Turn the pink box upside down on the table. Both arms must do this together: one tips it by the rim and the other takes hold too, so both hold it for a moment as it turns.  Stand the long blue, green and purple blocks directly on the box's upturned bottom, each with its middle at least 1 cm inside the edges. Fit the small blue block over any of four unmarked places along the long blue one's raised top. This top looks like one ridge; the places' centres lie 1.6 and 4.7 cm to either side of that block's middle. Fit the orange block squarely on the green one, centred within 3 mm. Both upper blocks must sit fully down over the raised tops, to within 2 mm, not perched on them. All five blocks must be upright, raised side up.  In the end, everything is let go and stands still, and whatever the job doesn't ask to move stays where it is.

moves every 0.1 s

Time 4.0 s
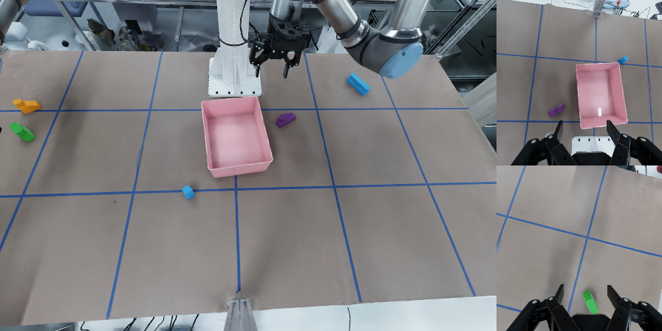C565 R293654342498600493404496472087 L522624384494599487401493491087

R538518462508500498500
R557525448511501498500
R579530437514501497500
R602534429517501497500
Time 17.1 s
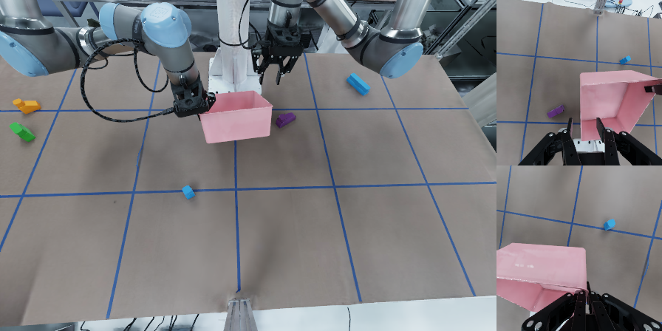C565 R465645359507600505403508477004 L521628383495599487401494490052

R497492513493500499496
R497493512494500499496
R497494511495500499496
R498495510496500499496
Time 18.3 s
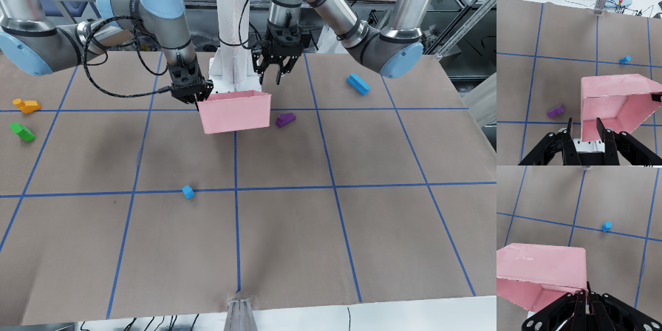C565 R464641365509599494403508476004 L521628383495599487401494490052

R499498505
R499498505498500500496
R498498504
R498498504498500500496
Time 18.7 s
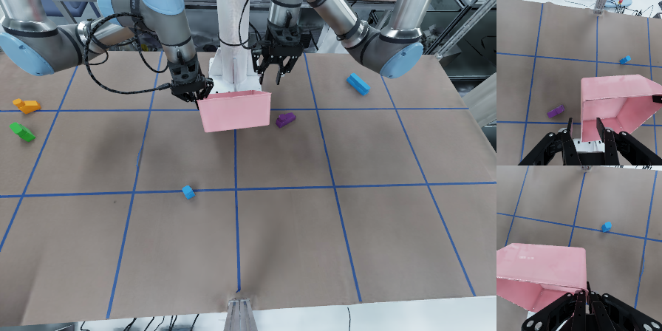C565 R464640366509599493403507476004 L521628383495599487401494490052

R498498504
R498499504498500499496
R498499504
R499499504498500499496
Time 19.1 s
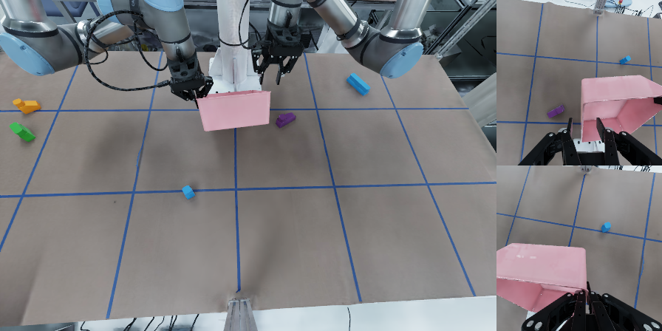C565 R463640367509599492403507476004 L521628383495599487401493490052

R499498504
R499498504
R499499503
R499499502
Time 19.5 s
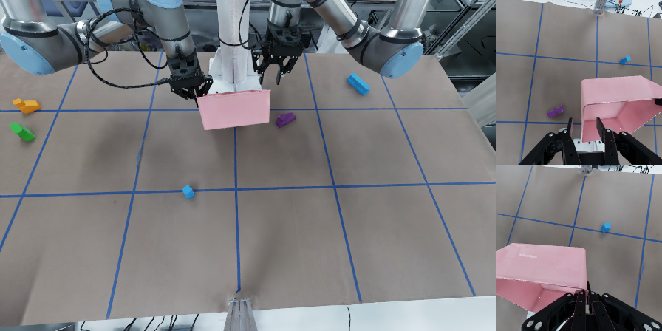C565 R463640368510599490403507476004 L521628383495599487401493490052

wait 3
L500505499
L500510498500500501500
L500515498
L500519498
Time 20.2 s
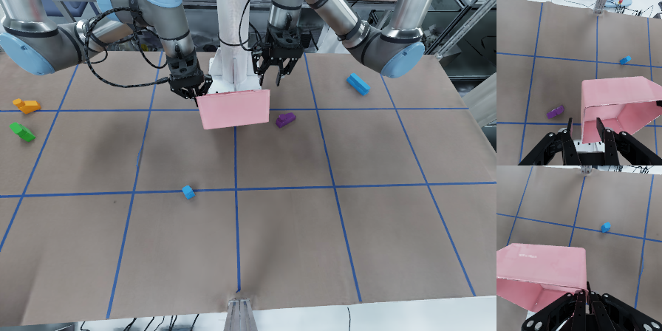C565 R463639368510599490403507476004 L521629382494599487401493490052

L500521498
L499522498
L499522498
L498522498
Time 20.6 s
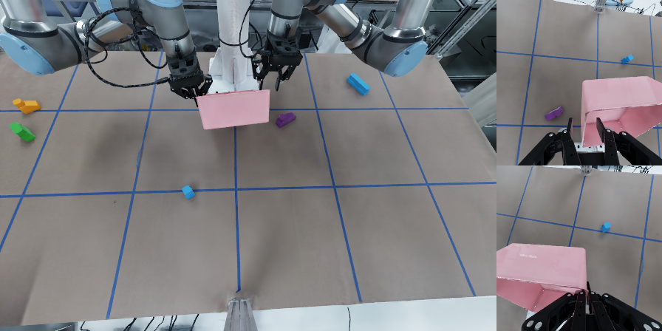C565 R463639368510599490403507476004 L521634381494599487401493490052

L498522498
L498522498
L498522498
L499522498
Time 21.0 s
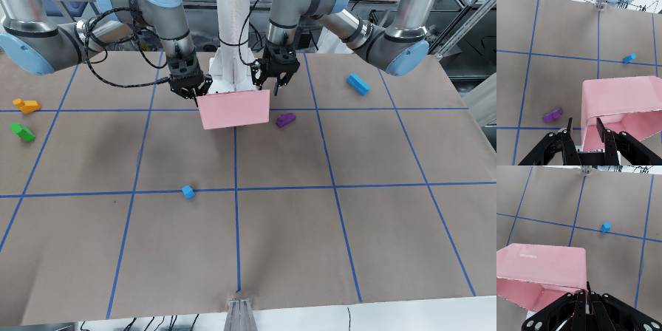C565 R463639368510599490403507476004 L521639381494599487401493490052

L499522498
L499523498
L499518499
L499513500
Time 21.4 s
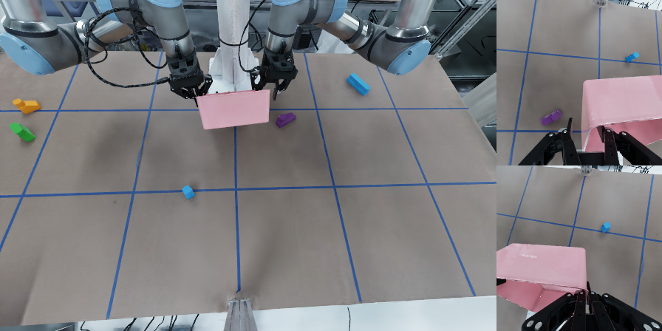C565 R463639368510599490403507476004 L521644380494599487401493490052

L499508501500500500460
L499504501500500500460
L500502501500500500460
hold
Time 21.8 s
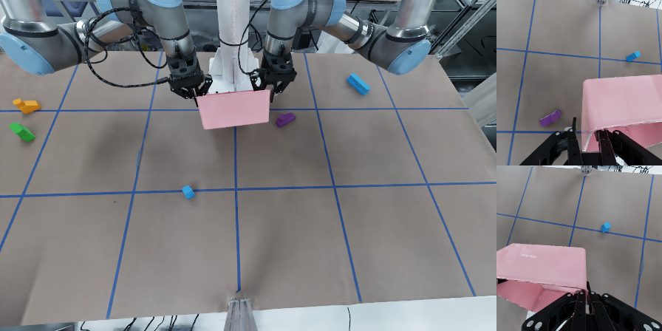C565 R463639368510599490403507476004 L520645380494599487401492490028

L500500500500500500464
L500499500500500500480
L500499500500500500488
L500499500500500500488
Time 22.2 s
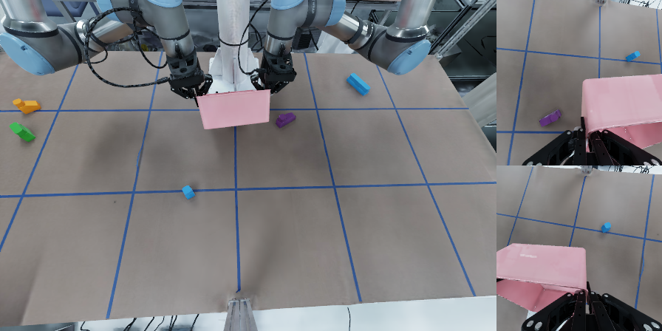C565 R463639368510599490403508476004 L520645380494599487401492490004

L501499500501500500495
L501499500501500500495
L501499500501500500495
hold
